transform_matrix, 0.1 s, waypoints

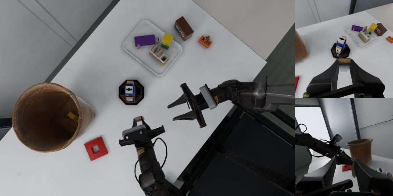R 265 -15 285, 50 86 9, 85 -47 -26, 41. L 339 90 212, 63 -44 -64, -53 -84 6, 26. Camera 335 44 938, 5 -6 -100, -77 -64 0
right matrix: 0.179 0.846 0.502 0.265 -0.207 -0.466 0.860 -0.015 0.962 -0.258 0.092 0.285; gripper: 0.041
left matrix: 0.570 -0.532 0.626 0.339 -0.303 -0.844 -0.442 0.090 0.764 0.063 -0.643 0.212; gripper: 0.026

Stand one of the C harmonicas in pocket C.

right matrix: -0.008 0.890 0.456 0.255 0.016 -0.456 0.890 -0.012 1.000 0.014 -0.011 0.267; gripper: 0.042
left matrix: 0.440 -0.710 0.550 0.321 -0.534 -0.699 -0.476 0.085 0.722 -0.084 -0.687 0.218; gripper: 0.000
